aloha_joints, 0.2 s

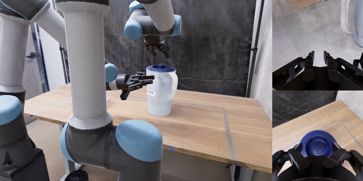R joints -177 -87 105 -137 -108 28, 593 -161 329, 49 -28 -83, -50 -87 0, 85. L joints -221 -74 121 -63 -221 6, 401 -158 252, 0 -98 19, 95 6 31, 28. Camera -367 -376 486, 88 33 -34, 35 -94 0
[-3.851, -1.296, 2.109, -1.104, -3.864, 0.105, 0.33, -3.091, -1.524, 1.826, -2.389, -1.882, 0.493, 1.00]

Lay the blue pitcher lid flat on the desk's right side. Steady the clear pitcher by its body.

[-3.901, -1.247, 2.136, -1.093, -4.041, 0.061, 0.33, -3.091, -1.524, 1.826, -2.389, -1.882, 0.493, 1.00]
